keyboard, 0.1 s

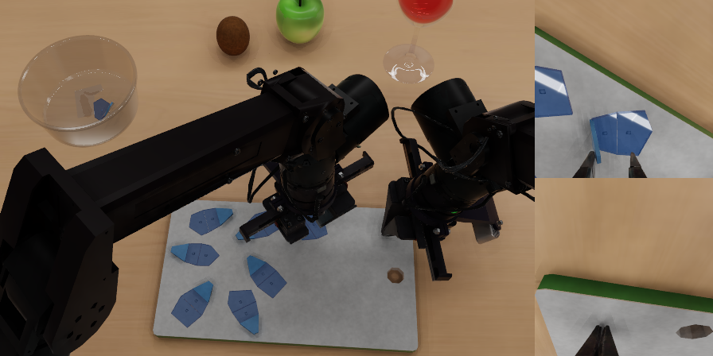R 125 698 303, -36 93 2, 9 5 -99, 0. L 26 686 306, 4 100 -1, 86 -3 50, 20. Camera 722, -3 88 48, 100 4 0

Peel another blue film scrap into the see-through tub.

L> x1
